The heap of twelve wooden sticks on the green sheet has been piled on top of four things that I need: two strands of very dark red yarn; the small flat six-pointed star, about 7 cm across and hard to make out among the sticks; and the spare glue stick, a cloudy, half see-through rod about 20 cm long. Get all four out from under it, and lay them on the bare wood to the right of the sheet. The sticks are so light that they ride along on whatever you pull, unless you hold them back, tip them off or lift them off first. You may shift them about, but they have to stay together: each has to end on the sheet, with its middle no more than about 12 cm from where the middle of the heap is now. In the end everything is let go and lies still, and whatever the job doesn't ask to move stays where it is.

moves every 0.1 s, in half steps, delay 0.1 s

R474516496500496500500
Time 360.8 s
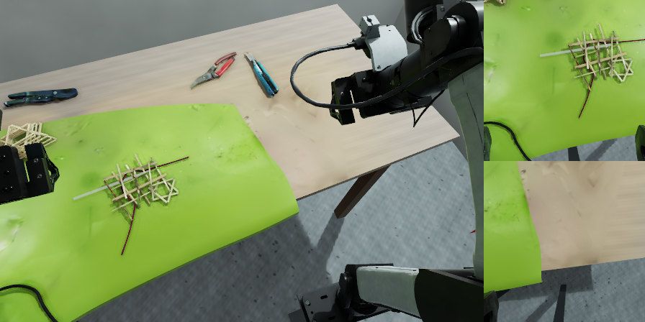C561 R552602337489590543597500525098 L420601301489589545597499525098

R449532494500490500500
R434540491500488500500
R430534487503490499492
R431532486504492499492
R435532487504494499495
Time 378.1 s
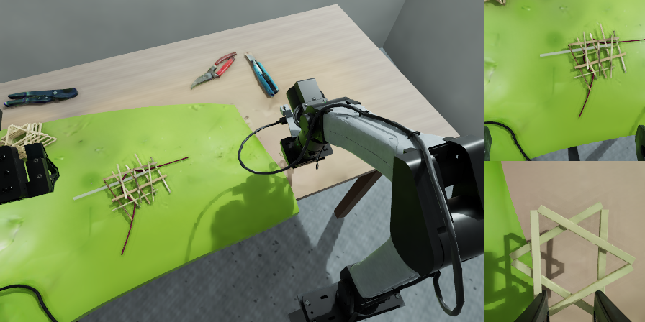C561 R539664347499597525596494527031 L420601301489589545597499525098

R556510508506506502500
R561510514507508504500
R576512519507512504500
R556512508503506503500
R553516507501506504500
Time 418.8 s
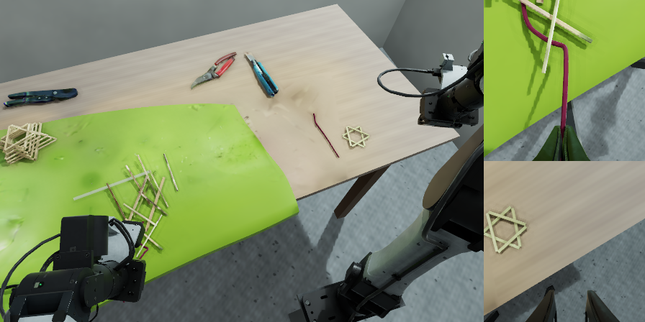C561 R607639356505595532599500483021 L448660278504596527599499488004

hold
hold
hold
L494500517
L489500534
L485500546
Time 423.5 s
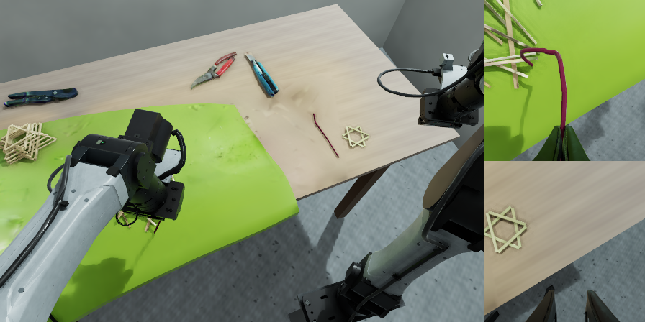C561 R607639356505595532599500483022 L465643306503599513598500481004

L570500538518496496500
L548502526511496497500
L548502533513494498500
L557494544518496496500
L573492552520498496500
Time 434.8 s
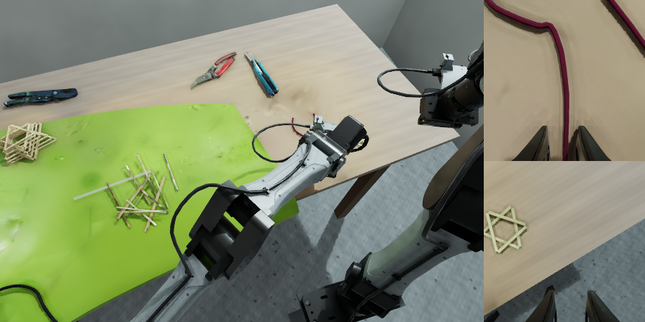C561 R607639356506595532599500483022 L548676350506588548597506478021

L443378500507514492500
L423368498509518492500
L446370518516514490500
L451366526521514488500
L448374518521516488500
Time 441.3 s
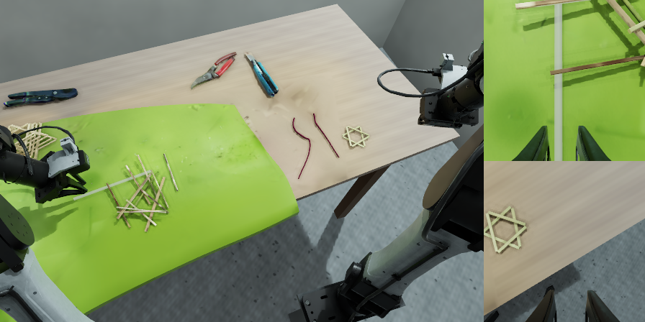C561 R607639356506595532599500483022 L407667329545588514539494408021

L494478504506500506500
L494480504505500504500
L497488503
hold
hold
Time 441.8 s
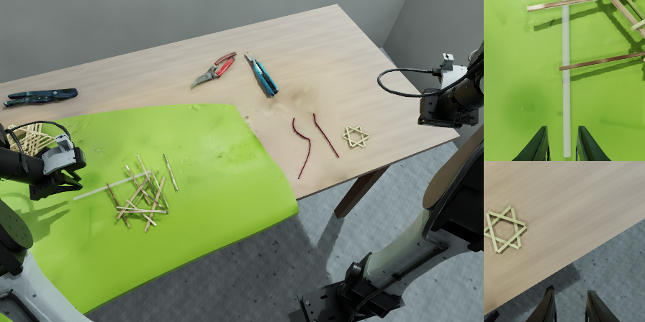C561 R607639356506595532599500483022 L405664330543589516539498408021

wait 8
L504524499503500492500
L505542497506500487500
L508550494506500483500
L517558487501502479500
L520560490499502478500
L522562490498502480500
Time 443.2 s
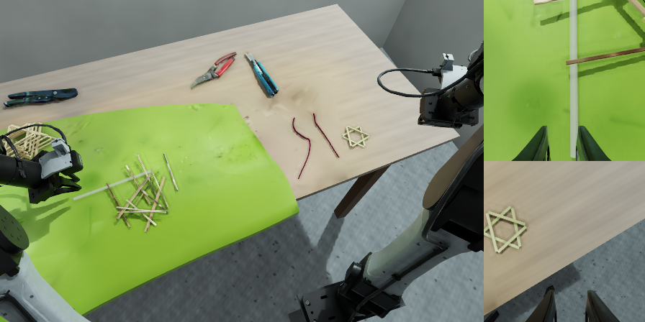C561 R607639356506595532599500483022 L404666330545587522539502408021

L521558488497502482500
L521546488497502484500
L518544489494502485500
L518546489494500487500
L518550491495500490500
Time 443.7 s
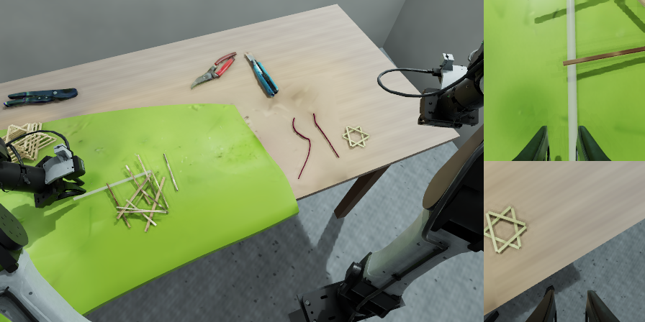C561 R607639356506595532599500483022 L404671330549584522539502408021

L516548489495500490500
L519544487493500489500
L519540487491500489500
L519536487493500489500
L519534487493500489500
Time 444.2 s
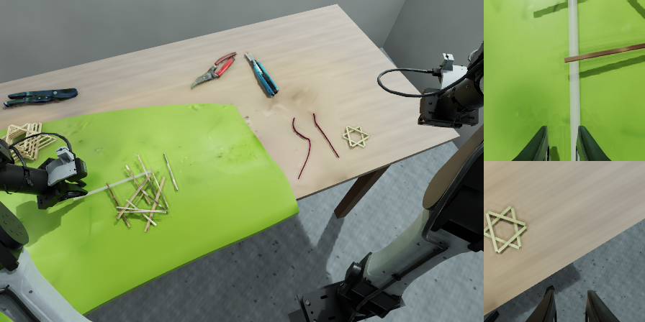C561 R607639356506595532599500483022 L404673331549584523539503408021

L519532487493500489500
L519532487493500489500
L514528490494500492500
L508516494
L506510496
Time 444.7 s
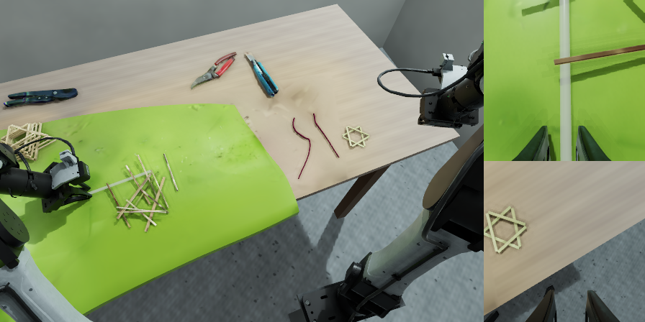C561 R607639356506595532599500483022 L406676329552583522539499408021

L504510495
L502510494
L502508494
L502510494
L502508494
L500508494
L500508494
L500508494
L500508494
L500508494496500501495
L500508494496500501495
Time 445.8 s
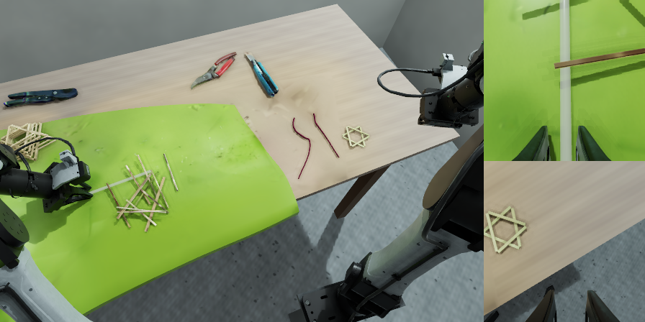C561 R607639356506595532599500483022 L406676330553582522539500408020

L500508494496500501493
L500508494496500501493
L499508496496500501494
L497508495495500503495
L497508495495500503495
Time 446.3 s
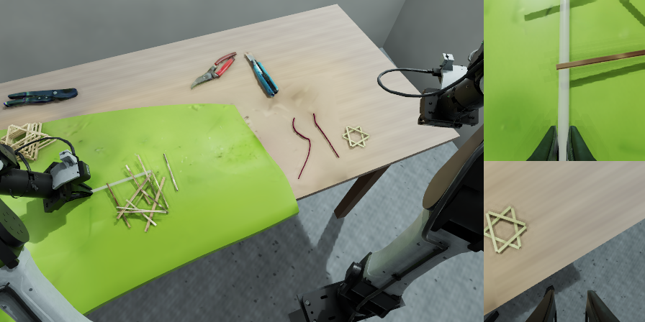C561 R607639356506595532599500483022 L406676330553581523539500408008

L497508495495500503495
L496508494495500503495
L496508494495500503495
L496506494495500503495
L494496500494504504506
L492484506494508506500
L487474515493516515500
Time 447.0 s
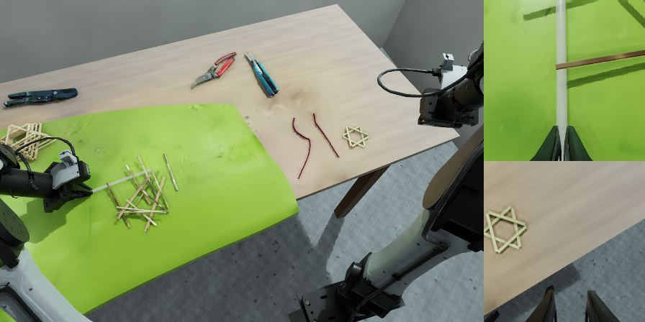C561 R607639356506595532599500483022 L407676330554581522539499408006

L482464528497522522500
L480450535500524532500
L478438541502524539500
L478424535499516546500
L480416527500510551500
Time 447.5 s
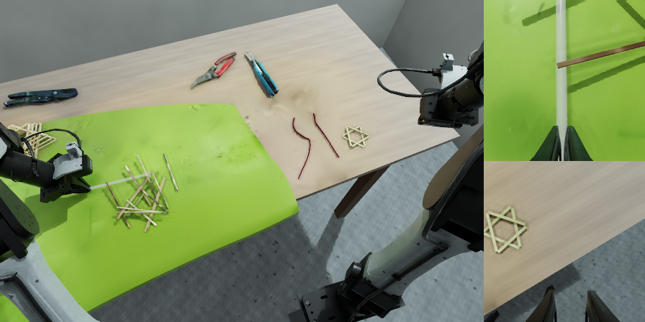C561 R607639356506595532599500483022 L406673332547588508528493404007

L475410519499504552500
L467392518501502553500
L451390520508500545500
L439396520513498536500
L435404518516498528500
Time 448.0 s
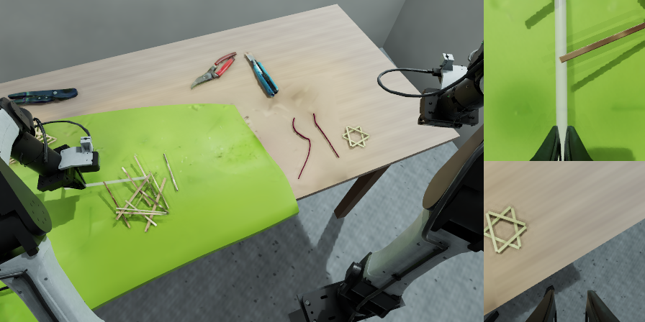C561 R607639356506595532599500483022 L403670331526596495523489403007

L439410518517498525500
L449420519518496516500
L454418525520494502500
L454412537523490489500
L465428537525492489500
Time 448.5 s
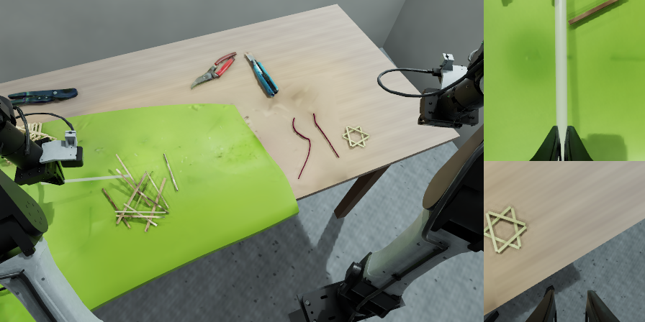C561 R607639356506595532599500483022 L394661331517598494526489404007

L482448534526496492500
L503450528523500495500
L509446530522500497500
L508448528522500497500
L508450526520500496500
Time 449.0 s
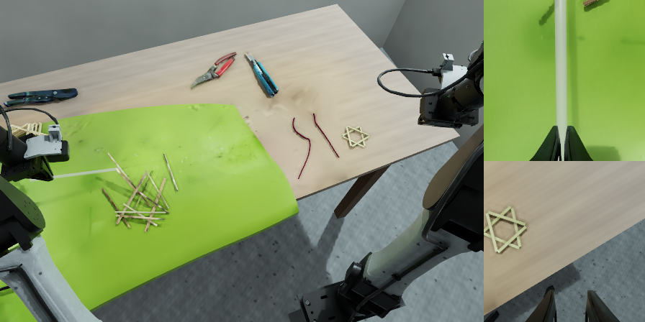C561 R607639356506595532599500483022 L389660333520598497529491405007

L508454521518500497500
L506464515513500500500
L504474508508500501500
L501476504506500502500
L499476502505500504500
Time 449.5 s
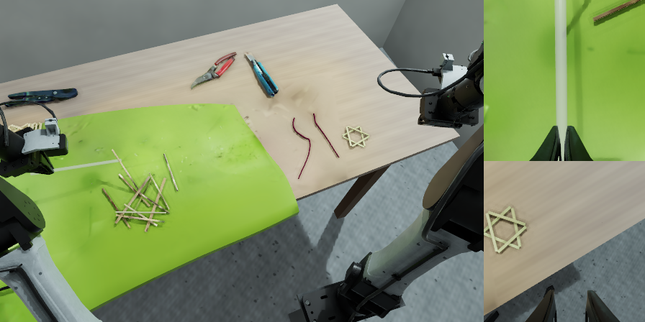C561 R607639356506595532599500483022 L390657335523597503529496404007

L497480501
L498486499
L498494499
hold
L499506497
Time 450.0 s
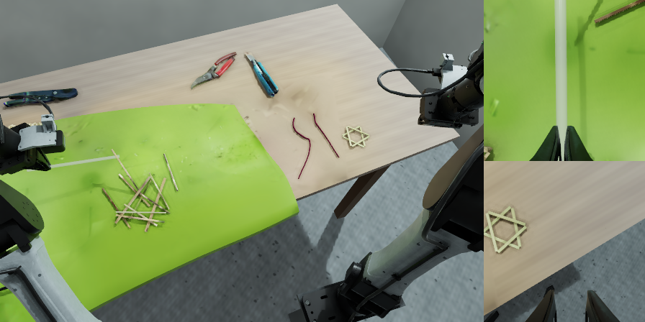C561 R607639356506595532599500483022 L390653336521598505529499404007

L499506497
L499506497
L499506497
L499506497
L499506497
L501504498
L501504496
L499504497
L499504497
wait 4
L503494503496500513500
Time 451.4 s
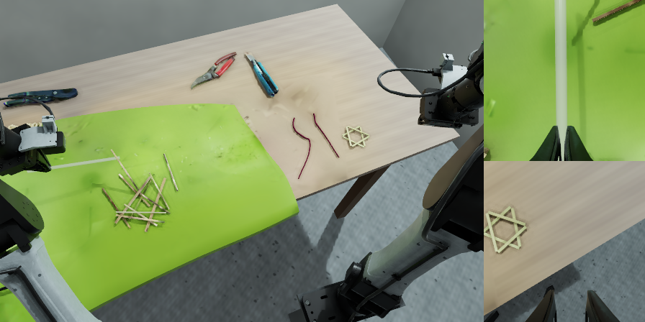C561 R607639356506595532599500483022 L390654335521598504529498404007

L506488508491500528500
L506476513489500540500
L510464516488500549500
L502458513487496551500
L491456508485494552500
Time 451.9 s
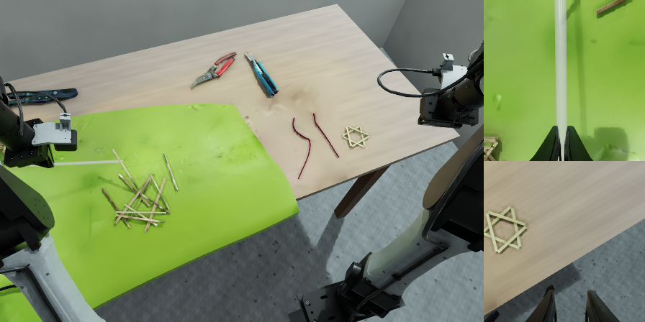C561 R607639356506595532599500483022 L393652337503600498526497403007

L485468506489492539500
L482476504496494526500
L485492501497494514500
L489498501497496508500
L493500502
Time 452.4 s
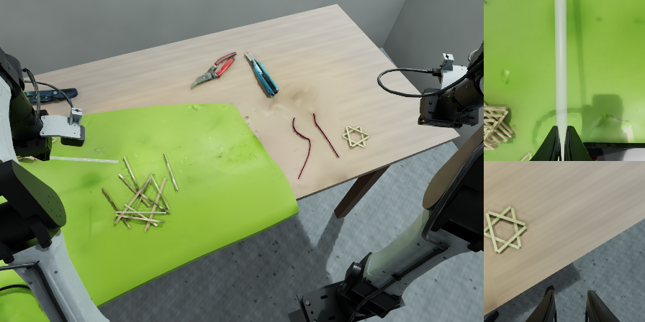C561 R607639356506595532599500483022 L392647338485599493528498404007

L495500503
L497504503
L499506504
L501508503
L502514501
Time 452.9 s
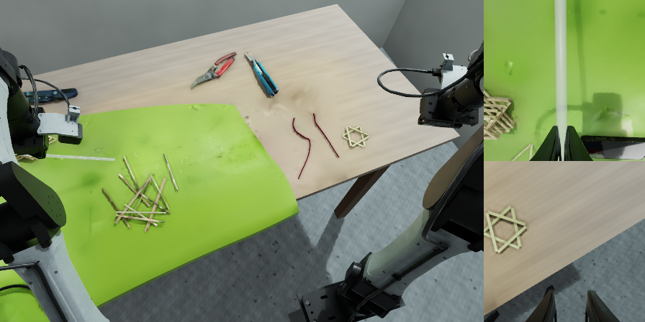C561 R607639356506595532599500483022 L391645339482598494529500404007

L502516501
L502512501
L502506501
hold
L502496501
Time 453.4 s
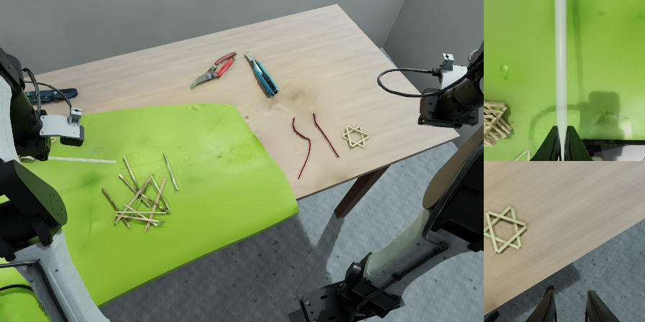C561 R607639356506595532599500483022 L391647338483598492529497404007

L502496501
L529500508507494485500
L555502512513488473500
L579504516517482461500
L594502514520478454500
L599488520526476452500
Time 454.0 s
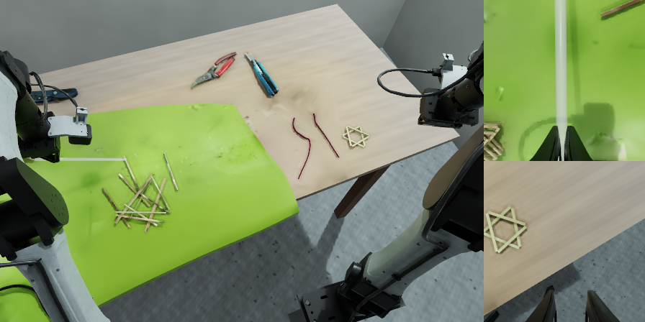C561 R607639356506595532599500483022 L397651339495600493534495406007

L601472521531474451500
L605466520530472455500
L610468517526470460500
L593472512521476469500
L592474509517474474500
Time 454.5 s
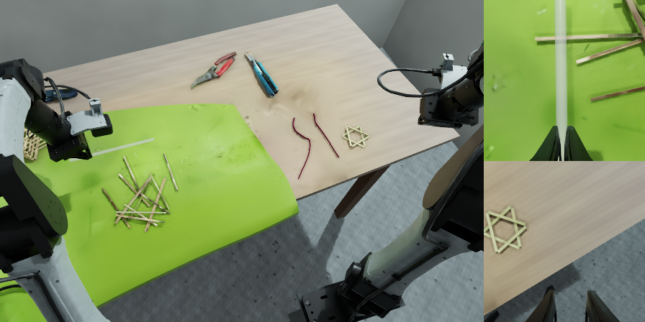C561 R607639356506595532599500483022 L414653343518598507547498412007

L592476509516468478500
L597478507516466478500
L602476504516464478500
L601476502513462479500
L597478500511462478500
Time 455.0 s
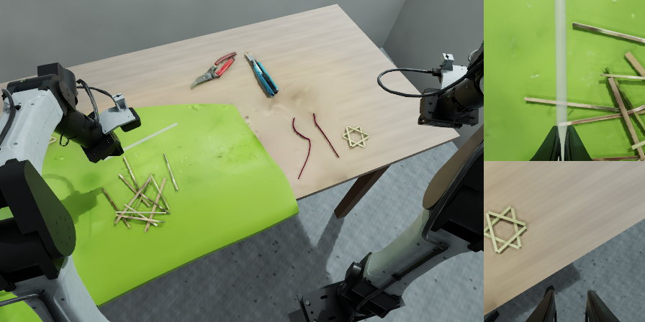C561 R607639356506595532599500483022 L432654347524595520561501421007

L596480502511462478500
L595484500511460478500
L591484499509460480500
L590484496509460480500
L587486499509460480500
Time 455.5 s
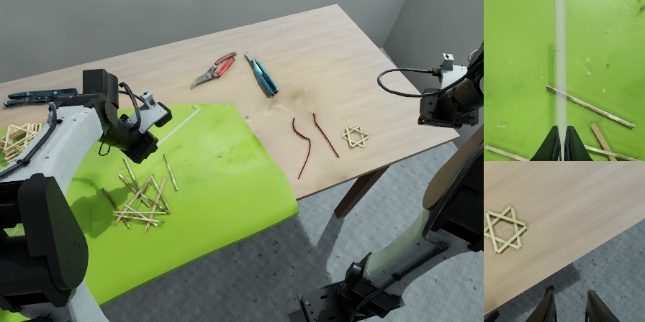C561 R607639356506595532599500483022 L451655349527591533576502435007

L581488497508460482500
L577490498508460484500
L574490499507458485500
L571490500509458486500
L571490500506458489500
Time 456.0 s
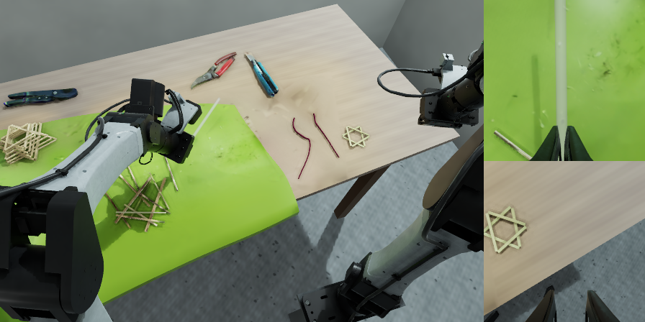C561 R607639356506595532599500483022 L471657352527586544587498451007

L569492502503458492500
L568492506504458495500
L543494510503464497500
L542498518503464497500
L549502525503464497500
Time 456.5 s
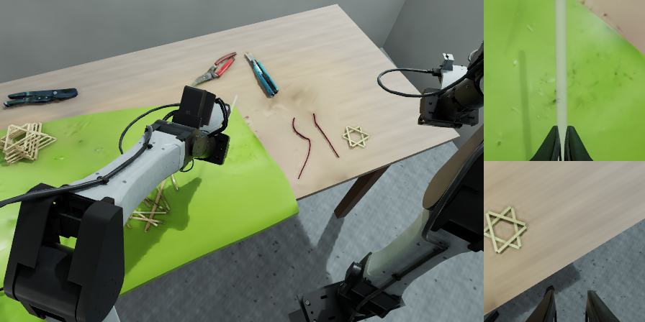C561 R607639356506595532599500483022 L488657351521585549595495468007

L566506524505462497500
L549504518504470499500
L546504520503468499500
L549502523503464499500
L563504525505462497500
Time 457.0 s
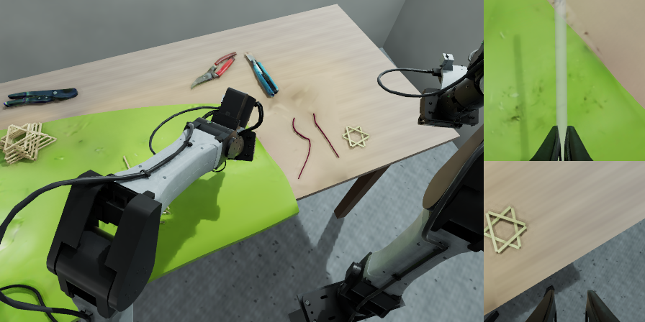C561 R607639356506595532599500483022 L501659353513585551599494484007

L549504516505470497500
L547506516505468497500
L550504521503464499500
L563504525505462497500
L551504519507470498500
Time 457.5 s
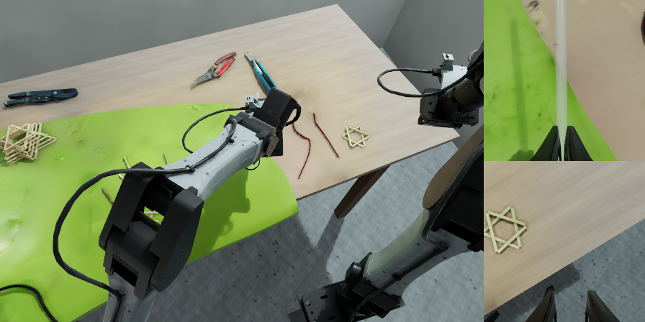C561 R607639356506595532599500483022 L516661356505585552600494501007

L549510518507470498500
L550512521504468499500
L553516524507468498500
L547530518507476498500
L531536514507484498500
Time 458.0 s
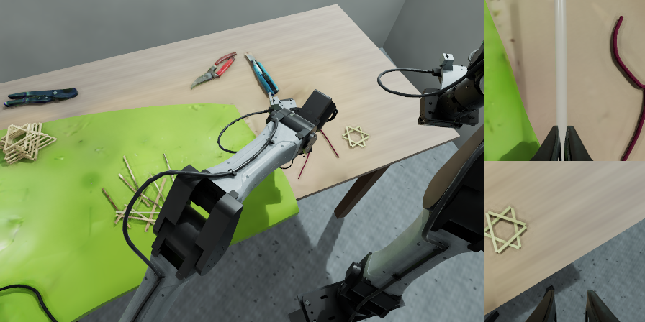C561 R607639356506595532599500483022 L530665358498585553599493515007

L518534515506488500500
L508524513504492501500
L504520512506494502500
L499520508504496501500
L497522508503496503500
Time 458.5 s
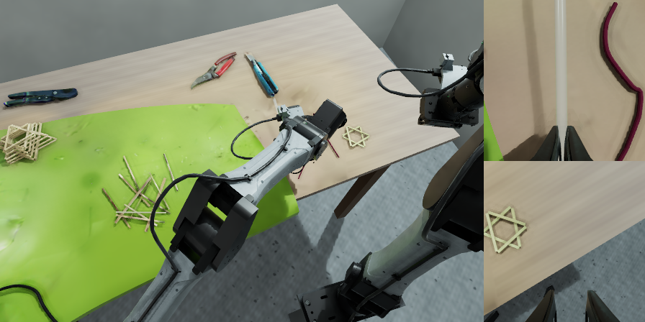C561 R607639356506595532599500483022 L535671359496585553598492520007

L496520507
L494524506
L496520507
L497516508506498502500
L494522504
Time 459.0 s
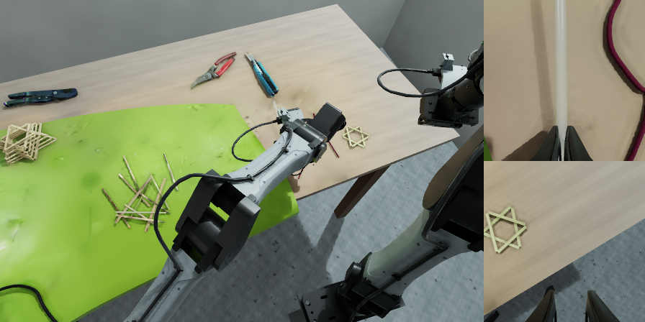C561 R607639356506595532599500483022 L535674359496585553598492520007

L489526501
L487526496500498506500
L488520498500498506500
L488520498500498506500
L488518498500498506500
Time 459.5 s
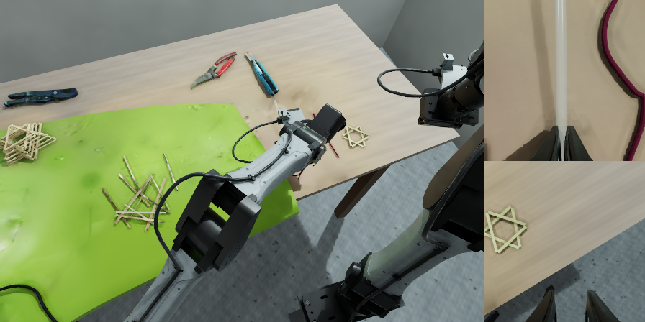C561 R607639356506595532599500483022 L536675360497584555597490520007

L488518498500498506500
L488518498
L488518498
L489518496
L489518496
L489518496
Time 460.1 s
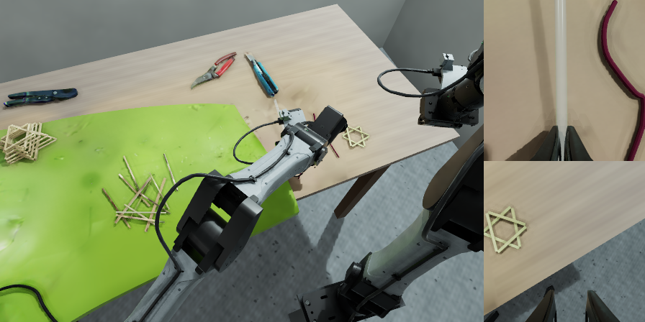C561 R607639356506595532599500483022 L536675360496582556598491520007

L491518497
L491516495
L491516497
L491516495
L494516494
L494514494
L494514494
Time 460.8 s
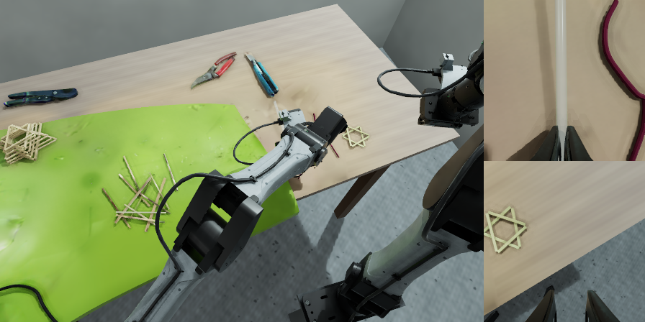C561 R607639356506595532599500483022 L536675360495582557597491521007

L494514494
L494514494
L494512494
L494512494
L494514494
L494512494
L494512494
L494512494
L496510494487500500500
L497508497482502498500
L503504503485502495500
L510500509492502491500
L510498509498500493516
L510498509500500494516
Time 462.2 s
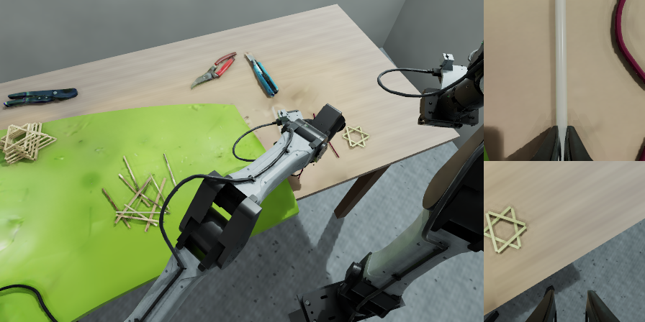C561 R607639356506595532599500483022 L535676359494586550598494521009

L508496509500500494509
L508498509
L506498506
L504498506
L501476503
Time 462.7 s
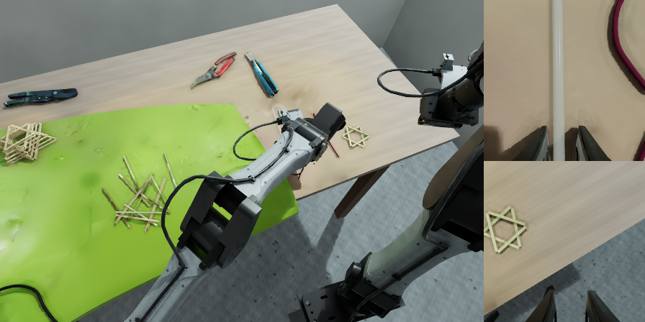C561 R607639356506595532599500483022 L535676359495586550598494521021

L502454501
L498428493501504498500
L499404489504506499500
L492376474508512501500
L485348461512520502500
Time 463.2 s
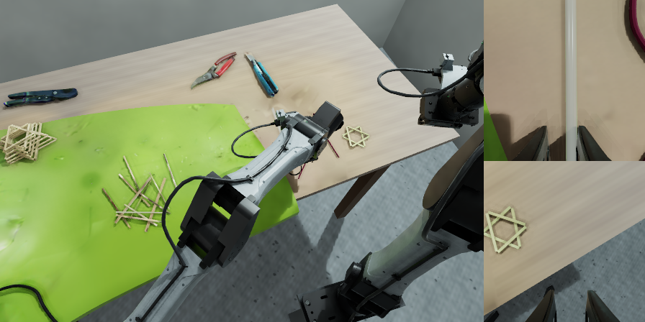C561 R607639356506595532599500483022 L533676356492590543598499520021

L492350472516518497500
L493336470520522496500
L487344456516524501500
L490378461514520503500
L503400478515516499500
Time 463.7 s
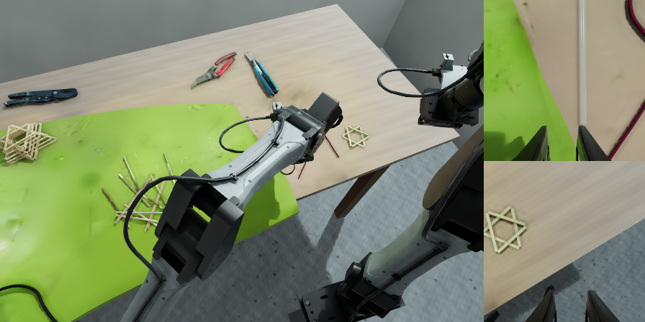C561 R607639356506595532599500483022 L527661348493590543599502512021

L508424488513512498500
L509436490511508497500
L509436492511508497500
L509436492512506496500
L508436494512506496500
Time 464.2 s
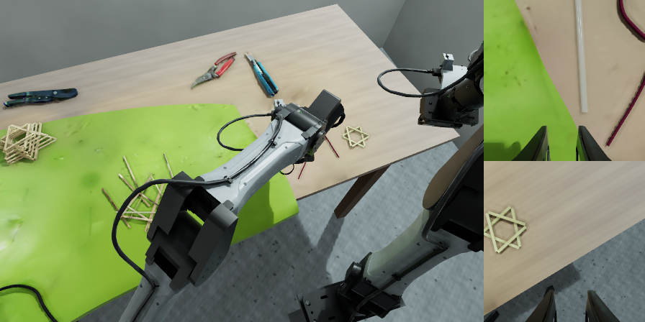C561 R607639356506595532599500483022 L527658347494590543600503507021

L505442497512502496500
L501458503509500497500
L497482503
L497502503
L497506503
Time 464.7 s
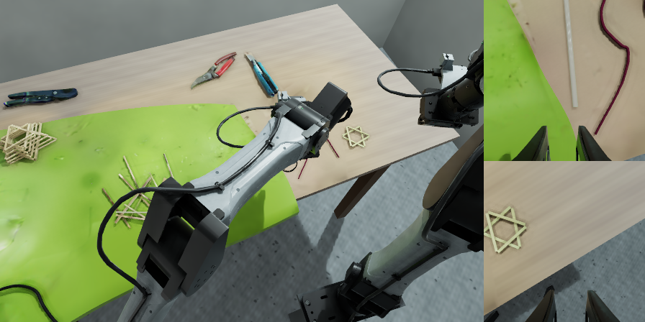C561 R607639356506595532599500483022 L528649346497588548600500505021

L497506501
L499506502
L499506502
L499506502
L499506502
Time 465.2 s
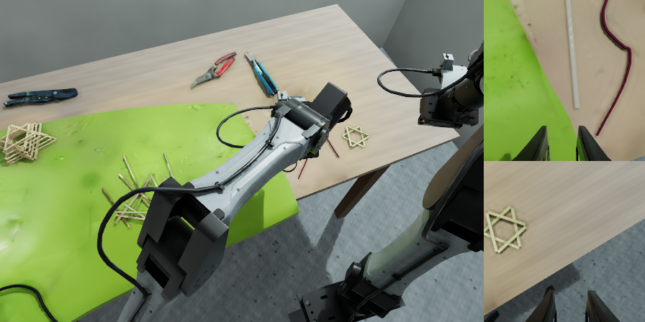C561 R607639356506595532599500483022 L528649346497587548600501506021

L500504500
L500506500
L500506500
L500504500
hold
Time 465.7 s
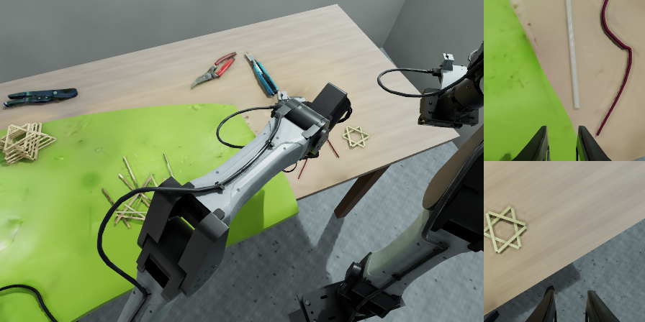C561 R607639356506595532599500483022 L528650346497587548600501506021

hold
hold
hold
hold
hold
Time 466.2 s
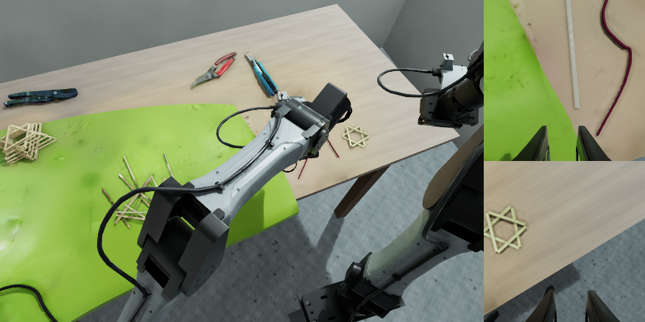C561 R607639356506595532599500483022 L528650346497587548600501506021

done
